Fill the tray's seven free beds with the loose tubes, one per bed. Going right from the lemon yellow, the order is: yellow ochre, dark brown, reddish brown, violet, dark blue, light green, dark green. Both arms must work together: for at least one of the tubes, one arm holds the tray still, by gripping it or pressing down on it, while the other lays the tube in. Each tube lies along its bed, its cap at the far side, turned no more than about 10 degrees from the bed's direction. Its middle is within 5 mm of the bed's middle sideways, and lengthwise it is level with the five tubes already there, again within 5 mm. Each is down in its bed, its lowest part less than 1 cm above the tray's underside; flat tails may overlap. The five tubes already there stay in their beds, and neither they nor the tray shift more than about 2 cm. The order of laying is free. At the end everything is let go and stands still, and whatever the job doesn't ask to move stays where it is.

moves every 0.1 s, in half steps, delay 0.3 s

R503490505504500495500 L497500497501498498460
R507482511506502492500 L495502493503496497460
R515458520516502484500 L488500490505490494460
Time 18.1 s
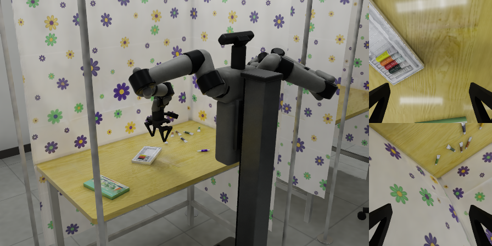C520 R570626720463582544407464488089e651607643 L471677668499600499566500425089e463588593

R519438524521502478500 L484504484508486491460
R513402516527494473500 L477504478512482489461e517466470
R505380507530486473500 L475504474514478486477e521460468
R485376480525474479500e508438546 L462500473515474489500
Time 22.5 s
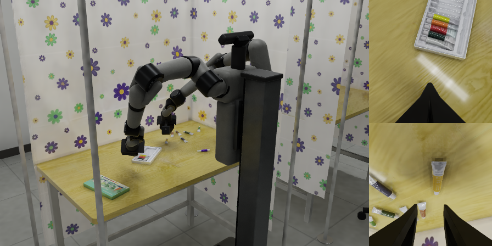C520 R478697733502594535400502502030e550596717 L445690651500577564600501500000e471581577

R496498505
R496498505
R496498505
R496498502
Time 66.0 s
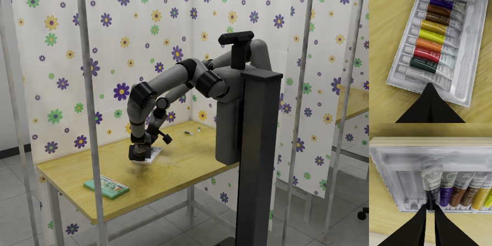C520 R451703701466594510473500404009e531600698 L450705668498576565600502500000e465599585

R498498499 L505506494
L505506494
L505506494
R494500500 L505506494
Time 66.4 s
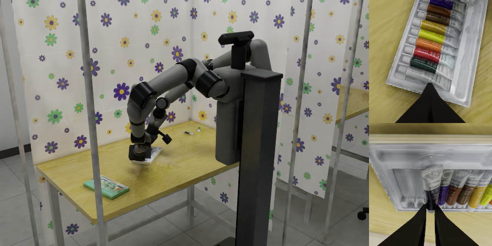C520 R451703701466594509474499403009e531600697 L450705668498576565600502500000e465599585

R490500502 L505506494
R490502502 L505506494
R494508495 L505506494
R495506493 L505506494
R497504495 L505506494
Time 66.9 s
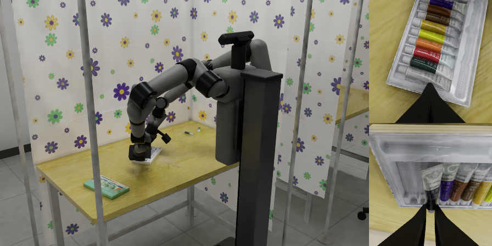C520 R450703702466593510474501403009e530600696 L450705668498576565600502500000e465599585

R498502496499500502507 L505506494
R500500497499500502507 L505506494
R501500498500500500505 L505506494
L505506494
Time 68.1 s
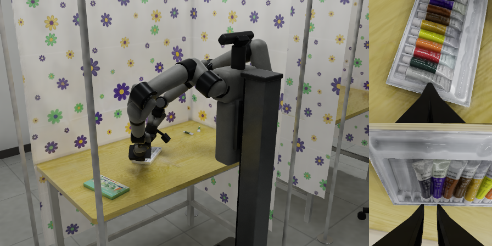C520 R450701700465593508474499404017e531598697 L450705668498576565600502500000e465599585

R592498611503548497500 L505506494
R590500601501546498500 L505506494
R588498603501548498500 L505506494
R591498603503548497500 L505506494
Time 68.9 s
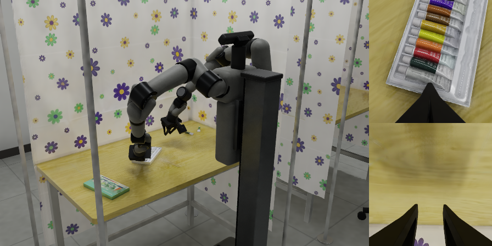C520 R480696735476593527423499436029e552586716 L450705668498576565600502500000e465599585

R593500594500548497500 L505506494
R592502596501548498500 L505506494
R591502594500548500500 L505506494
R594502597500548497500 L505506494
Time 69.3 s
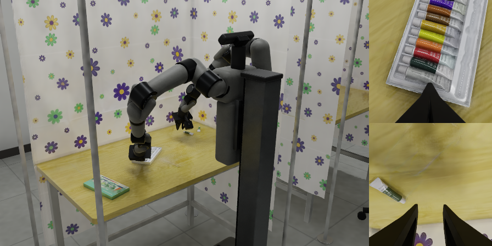C520 R499696755487593533406499466029e562585720 L450705668498576565600502500000e465599585

R587508592500546497500 L505506494
R581514584498544499500 L505506494
R554524553498528499487 L505506494
R534526531500514497487 L505506494
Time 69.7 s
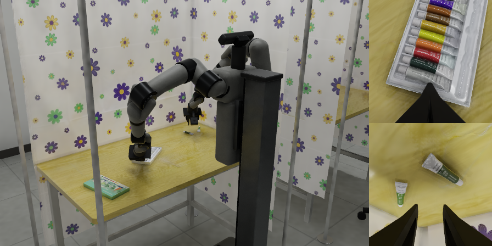C520 R515696774498593536400499497029e568586723 L450705668498576565600502500000e465599585

R514520509498504499492 L505508494
R501510498 L505508494
R495502496 L505508494
R496500499 L505506494
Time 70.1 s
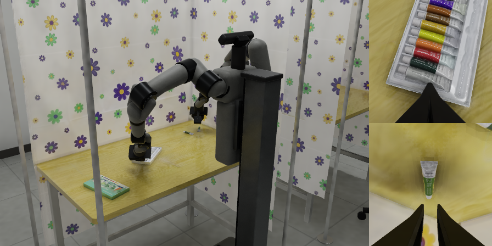C520 R523699782503593536401499511015e570590724 L450705668498576565600502500000e465599585

R496500499 L505508494
R496500499 L505508494
L506508492
L506508492
L505506494
L505506494
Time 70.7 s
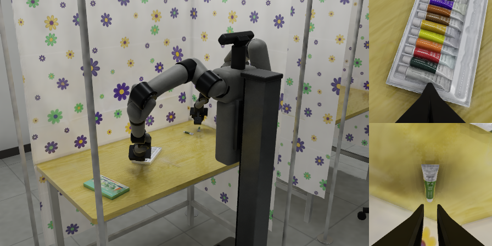C520 R523700782503593536401500511015e570591724 L450705668498576565600502500000e465599585

R502506501 L505506494
R502514501 L505506494
R502528507498502499500 L505506494
R502540510 L505506494
R502536507 L505506494
R502526501 L505506494
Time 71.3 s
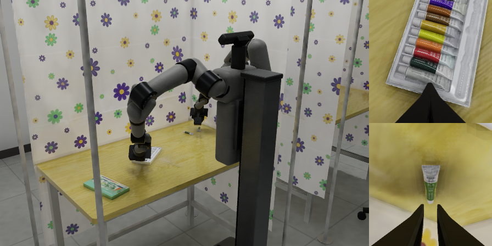C520 R523702783504594535401500512015e569592724 L450705668498576565600502500000e465599585

R497512503 L505506494
R496504505 L505506494
R497502503502500501491 L505506494
R497502500502500501491 L505506494
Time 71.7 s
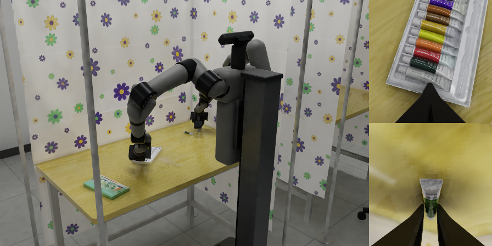C520 R524708784505594534401501512015e567598724 L450705668498576565600502500000e465599585

L505506494
L505506494
L505506494
R498486499 L505506494
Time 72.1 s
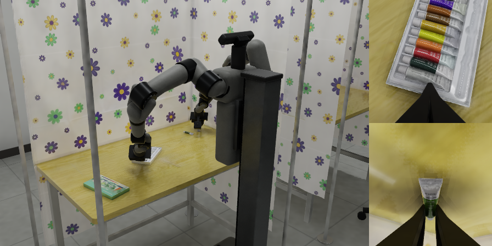C520 R524708784505594535401501513011e567598724 L450705668498576565600502500000e465599585

R500470500 L505506494
R478450476500482500490 L505506494
R461436459503468500490 L505506494
R434452432502458501490 L505506494
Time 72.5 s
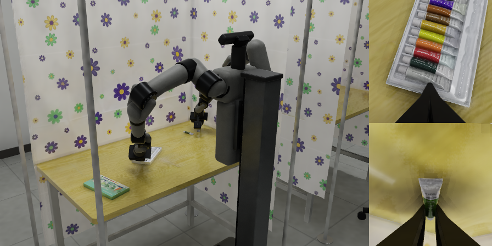C520 R522707783503594535401500511011e567596724 L450705668498576565600502500000e465599585

R419470419502454501490 L505506494
R414488410500452500490 L505508494
R410498399498450499490 L505506494
R410498401500452500490 L505506494
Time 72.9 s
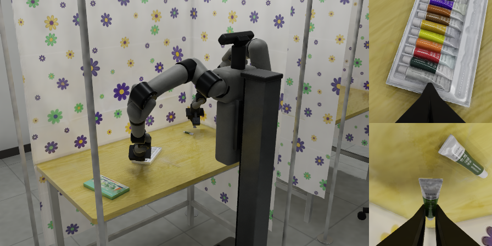C520 R512698772495593536401500486011e566588723 L450705668498576565600502500000e465599585

R412494403500452500490 L505506494
R413496401500450500490 L505508494
R415496402500450500490 L505506494
R415498402501452498490 L506508492
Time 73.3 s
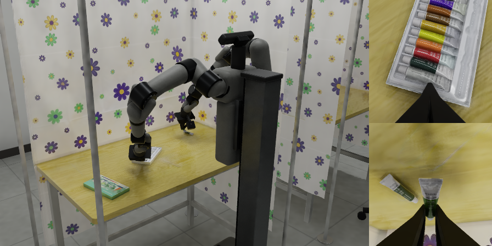C520 R496698755485593532409500458011e560586720 L450705668498576565600502500000e465599585

R415498402501452498490 L505506494
R413496408500452500490 L505506494
R412496405500452500490 L505506494
R412500400500454500490 L505506494
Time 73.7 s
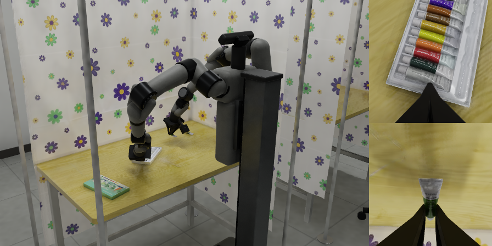C520 R479698735475594525429500429011e550587715 L450705668498576565600502500000e465599585

R414504397500454500490 L505506494
R424512410499460502490 L505506494
R438522424497466500490 L505508494
R468528455498482499490 L505508494
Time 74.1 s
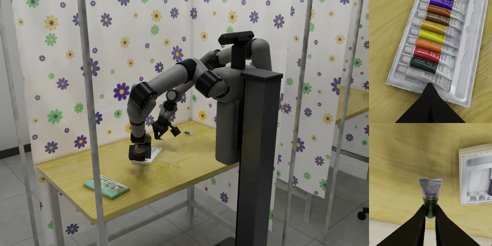C520 R460698714467593515460501408011e538592705 L450705668498576565600502500000e465599585

R487528476498494499490 L506506492
R500516494 L506508492
R502506504 L505506494
R503500505 L505506494
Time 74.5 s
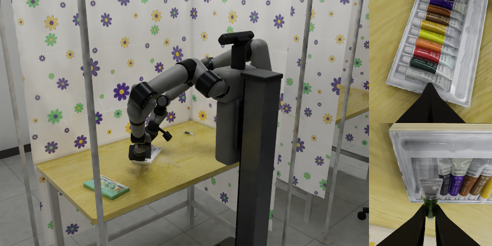C520 R451702703465593508474499403011e531598698 L450705668498576565600502500000e465599585

R502498504 L505506494
R500498506 L505506494
R503500505 L505506494
R502500504 L505506494
L505508494
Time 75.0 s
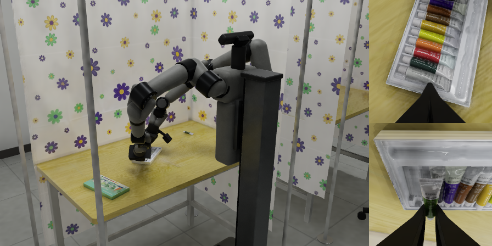C520 R451703703465593508474499403011e531600697 L450705668498576565600502500000e465599585

R500498503 L505508494
R500500503 L506508492
L506508492
L505506494
L505506494
L505506494
R500504500 L505508494
R499506502 L505508494
R499506502 L506508492
R500504494500500500514 L506508492
R499502492500500500506 L505506494
R498502496 L505506494
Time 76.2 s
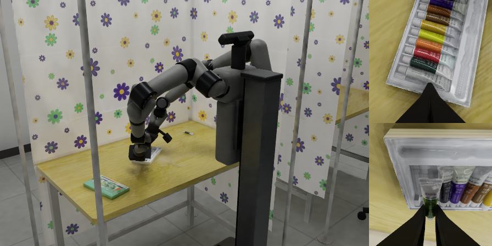C520 R451703705465593509474500403011e531600697 L450705668498576565600502500000e465599585

R500502497 L505506494
R500502494 L505506494
R500502494 L505506494
L505508494
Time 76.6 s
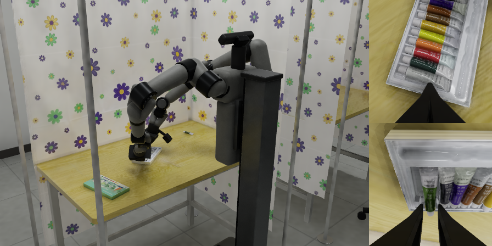C520 R451704705465593509474500403017e531600697 L450705668498576565600502500000e465600585

R500486500 L505506494
R502472501 L506508492
R524462531500506500513 L506508492
R549460570502512501513 L505506494
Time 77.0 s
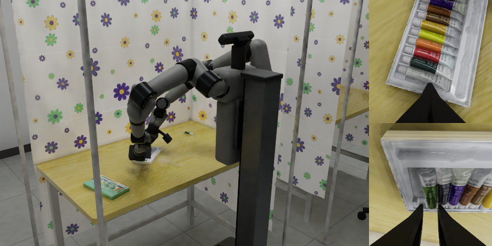C520 R451703704465593508475499403017e532599698 L450705668498576565600502500000e465600585

R572472604503518500508 L505506494
R581484615504518498500 L505506494
R585492608503516500500 L505506494
R584494596499516502500 L505506494
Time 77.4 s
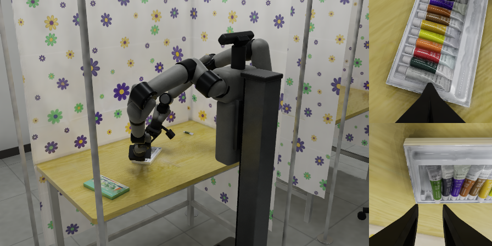C520 R459697711466593509471499404028e537592703 L450705668498576565600502500000e465600585

R582494595499516502500 L505506494
R582494598499516502500 L506508492
R582494595499516502500 L506508492
R582494595499516502500 L505506494
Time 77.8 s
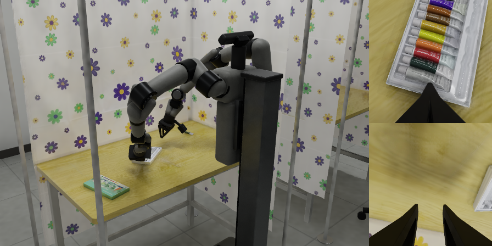C520 R473697728468594514462501407028e545587711 L450705668498576565600502500000e465600585

R582494595499516502500 L505506494
R581494597502514501500e557504532 L505506494
R575500594502514501500e552512528 L505506494
R576510590500514500500 L505506494
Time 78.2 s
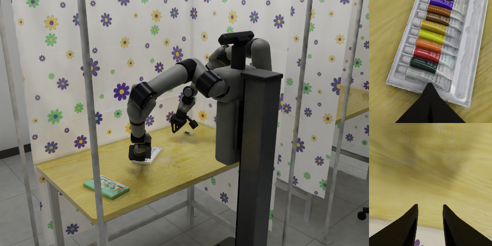C520 R491697747469594516452499412028e555586717 L450705668498576565600502500000e465600585

R553522558498510499487 L505508494
R525524532498504499487 L505506494
R506516508497500500493 L506508492
R496506499 L506508492
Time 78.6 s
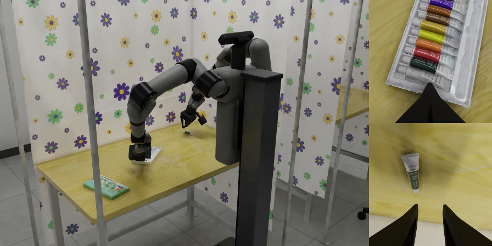C520 R504698765470593521444501417023e562588721 L450705668498576565600502500000e465600585

R491496498 L505506494
R494496500 L505506494
R497496500 L506508492
R497496500 L505506494
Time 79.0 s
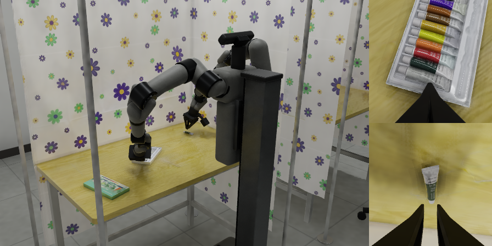C520 R505700766470593520444500417015e562591721 L450705668498576565600502500000e465600585

L505506494
L506508492
L506508492
R499506502 L506508492
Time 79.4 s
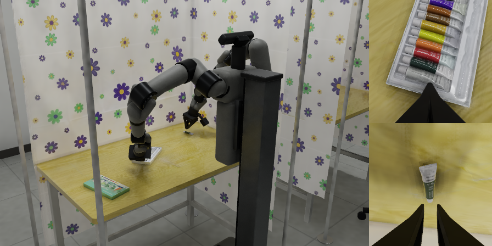C520 R505700766470593520444500417015e562591721 L450705668498576565600502500000e465600585

R500514503 L505506494
R495530503500496500500 L505506494
R490542499500494500500 L505506494
R490536497 L506508492
R491526492 L505506494
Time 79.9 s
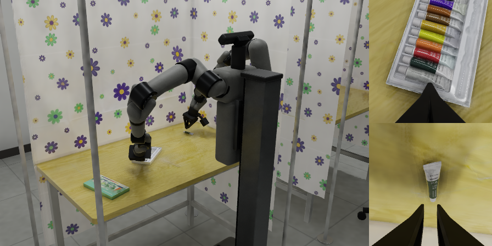C520 R504702768470593520445500417015e561593721 L450705668498576565600502500000e465600585

R493514499 L505506494
R494508500 L506506492
R497506497499500502492e506508505 L506508492
R498504496497500500492e508504506 L505506494
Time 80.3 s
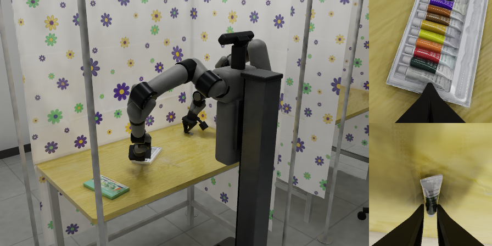C520 R503707768470593520446500416015e559598721 L450705668498576565600502500000e465600585

R509504502 L505506494
R516508503 L505506494
R509504502 L505506494
R504488501 L505506494
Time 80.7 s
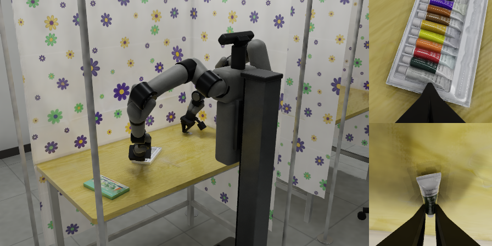C520 R501707767468593519447499415011e559599721 L450705668498576565600502500000e465600585

R504474501 L505506494
R481452479503496500490 L506508492
R457436458503492500490 L506508492
R430450431502490501490 L505506494
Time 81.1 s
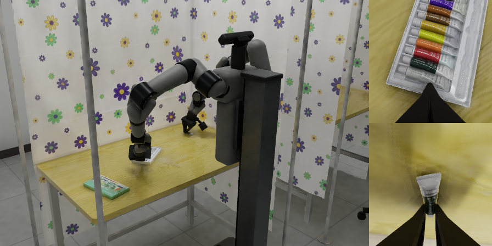C520 R502707767469593518447499415011e559598721 L450705668498576565600502500000e465600585

R419472416502490501490 L505506494
R410492399499488502490 L505506494
R407496390499486502490 L506508492
R408496394499488502490 L506506492
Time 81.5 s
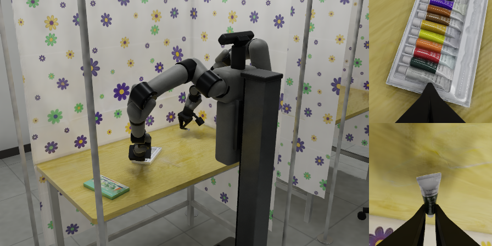C520 R495698759469593518451501413011e559590720 L450705668498576565600502500000e465600585

R410496396499488502490 L505506494
R410496396499486502490 L505506494
R413498395498486499490e438510453 L506506492
R414502397498488499490e436514449 L506506492
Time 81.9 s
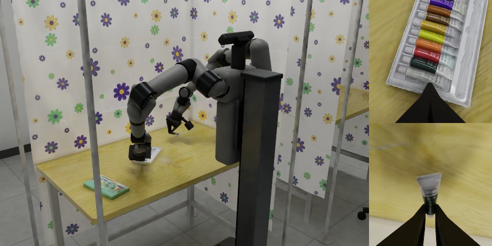C520 R479698739467593516458501409011e551590716 L450705668498576565600502500000e465600585

R413500398500488500490 L505506494
R425512406499490502490 L505506494
R439522420499492502490 L505508494
R466528453 L506506492
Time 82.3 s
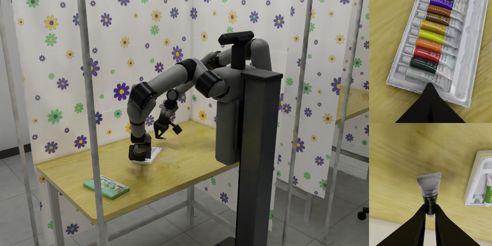C520 R462698720467593512466500406011e540593708 L450705668498576565600502500000e465600585

R484524479 L506508492
R495512493 L505506494
R497504497 L505506494
R495498496 L506508492
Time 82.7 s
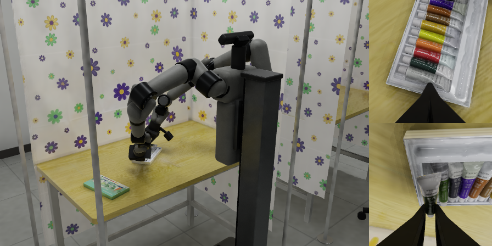C520 R453702707465593510470499405011e533599701 L450705668498576565600502500000e465600585

R494498498 L506508492
R496498499 L506506492
R495498496 L505506494
R495498496 L505506494
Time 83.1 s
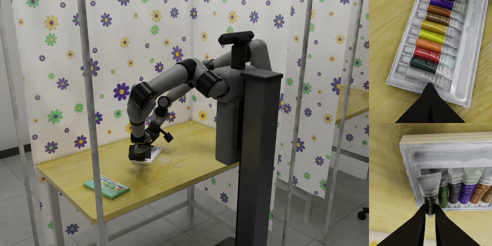C520 R453703708465593510470499405011e533600700 L450705668498576565600502500000e465600585

R497498497 L505506494
L506508492
L506508492
L505506494
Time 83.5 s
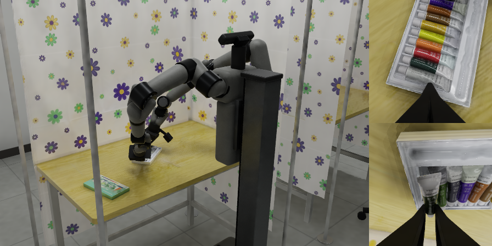C520 R452703707465593510470499405011e533600700 L450705668498576565600502500000e465600585

R502502501 L505506494
R500504503 L506506492
R499506502 L506508492
R498506499 L505506494
R498504493500498500514 L505506494
R500502494500498500506 L506506492
L506508492
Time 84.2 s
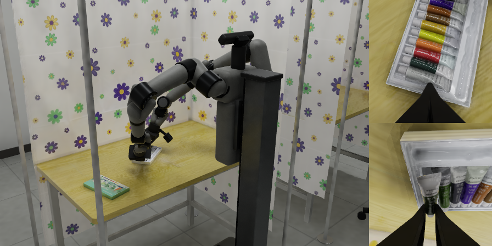C520 R452703708465593511470500405011e533601700 L450705668498576565600502500000e465600585

L505506494
L505506494
L506508492
L506508492
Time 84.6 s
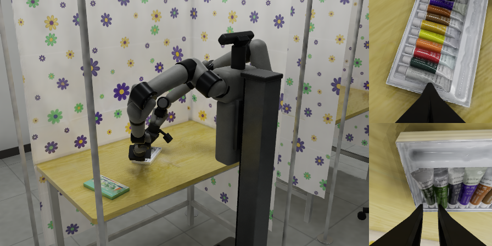C520 R452704707465593510470500405017e533601700 L450705668498576565600502500000e465600585

R500490497 L505506494
R498478499 L505506494
R500450500500500500533 L505502494
R504430508501504498533 L505496494
R500414513501504498521 L505478494
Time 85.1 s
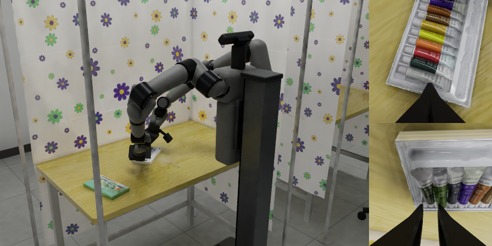C520 R452702706465593510472500404017e533599700 L450705668498576565600502500000e465599585

R500414513 L503460497
R501438511 L493450481500500497540
R502460510 L491452461500502497540
R505484507 L489464441498500499532
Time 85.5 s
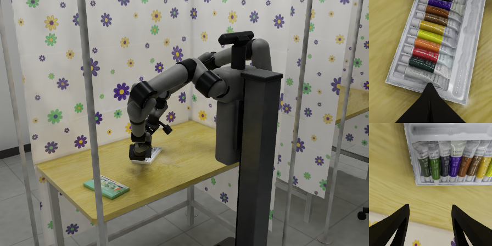C520 R452690706466594510471499404048e534591701 L450703668498576565600502500000e465597584

R503494503 L486468442500500497512
R502496504 L490476447
R502496504 L493482452
R502496504 L499488467
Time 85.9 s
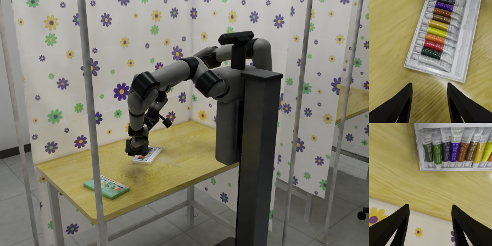C520 R452683707466593510471500404048e536585702 L447694659499577564600502500040e468588580

R502496504 L502492478
L504494493
L505498497
L506498500
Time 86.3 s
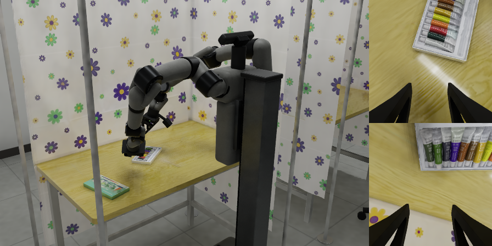C520 R452683707466593510471500404048e536585702 L445692653499577564600501501040e470583578

L507498501
L506498500
L506498500
L504498498
hold
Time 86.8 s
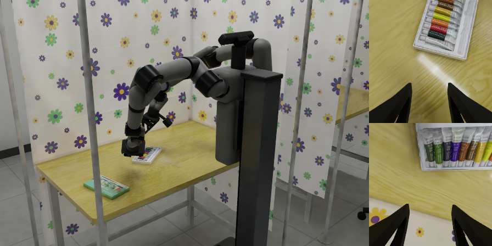C520 R452683707466594510470500405048e536585702 L445691652499577564600501500040e471582578

hold
hold
hold
hold
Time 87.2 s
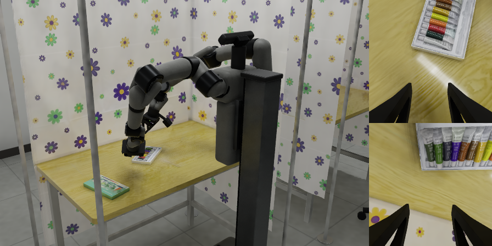C520 R452683707466594511470500405048e536585702 L445691652500577564600500500040e471582578

hold
hold
hold
hold
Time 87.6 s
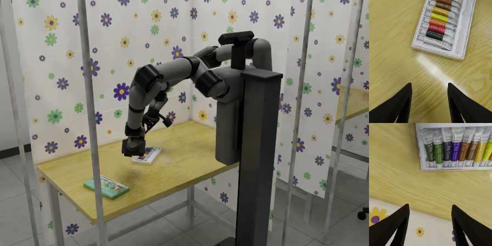C520 R452683707466594510470500405049e536585702 L446691652500577564600500500040e471582578

hold
hold
hold
hold
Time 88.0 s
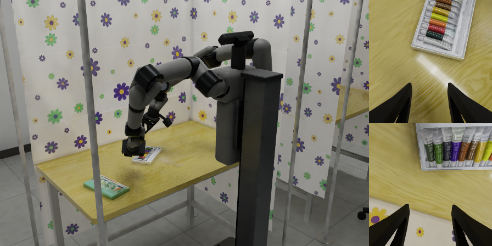C520 R452683707466594510470500405049e536585702 L446691652500577564600500500040e471582578

hold
